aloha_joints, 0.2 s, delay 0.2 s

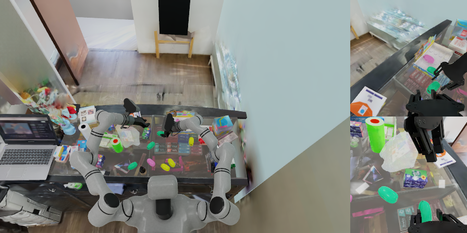R joints 76 91 -113 -49 -94 -65 132, 502 35 49, 26 54 -80, 96 -18 19, 39. L joints -59 -74 90 68 99 84 -158, 514 135 137, 42 -49 -77, -75 -66 0, 30. Camera -145 -20 1156, 57 -2 -82, 1 -100 3
[-1.037, -1.295, 1.565, 1.185, 1.733, 1.462, -2.762, 0.49, 1.329, 1.582, -1.973, -0.855, -1.634, -1.141, 2.310, 0.63]

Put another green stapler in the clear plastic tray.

[-1.037, -1.295, 1.565, 1.185, 1.733, 1.462, -2.762, 0.48, 1.345, 1.623, -1.981, -0.802, -1.644, -1.114, 2.287, 0.67]
